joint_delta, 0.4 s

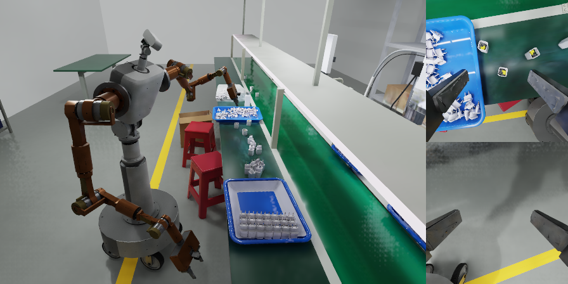R joints 115 -88 -68 -78 11 51 -7, 605 -443 -189, 49 -2 -87, -1 -100 1, 84. L joints 82 51 -126 -118 -46 96 -19, 504 757 208, 39 7 -92, 15 -99 -1, 70. Base. Head 48 45. Camera 913 -1173 857, -27 85 -45, 95 30 0

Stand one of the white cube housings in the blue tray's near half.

L510561549565516410653485 B500500500 E500500
